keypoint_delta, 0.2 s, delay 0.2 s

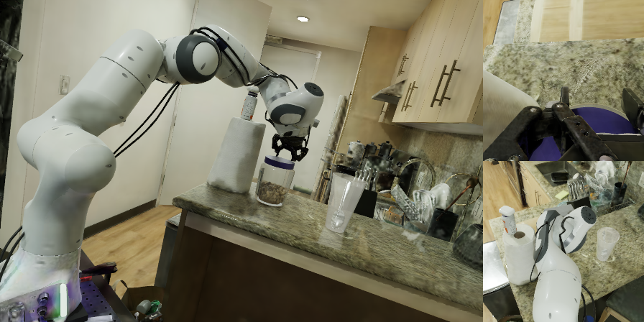R 216 185 1233, 0 78 63, 95 19 -25, 55. Camera 352, 4 19 98, 97 -23 0

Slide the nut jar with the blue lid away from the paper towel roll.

R468503445510498508515500495
